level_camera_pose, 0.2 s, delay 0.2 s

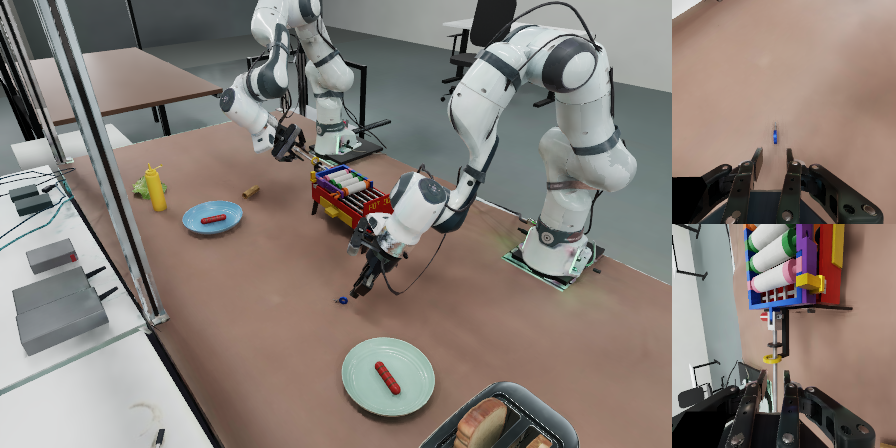R -119 616 1384, 56 70 45, -59 72 -38, 23. L 55 747 833, -43 89 11, 26 1 97, 30. Camera 806, 0 55 84, 100 0 0
R470654596556570545441572462023 L514687458457589511526501597030

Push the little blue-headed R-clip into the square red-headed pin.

R470654596556570545441572462022 L511691458457590509525502597030
